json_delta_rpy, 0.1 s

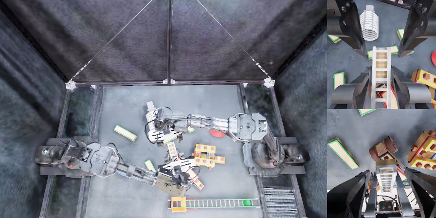R 28 0 168, -22 -17 -96, 23 -97 11, 55. L -5 -9 149, 71 11 -70, 26 -96 11, 31. Camera -188 18 1056, 40 2 -92, 0 -100 -2

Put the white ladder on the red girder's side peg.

{"right": {"position": {"x": -0.8, "y": -0.5, "z": -2.6}, "grip": 0.94}, "left": {"grip": 0.00}}
